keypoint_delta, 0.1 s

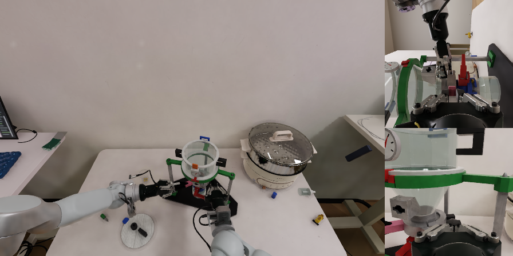R 81 679 461, -6 21 98, 100 0 6, 0. L -34 680 432, 98 0 20, 0 100 -1, 14. Camera 833, -1 65 76, 100 1 0

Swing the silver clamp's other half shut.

R496500503501500500501500500 L500500500500486500500514499
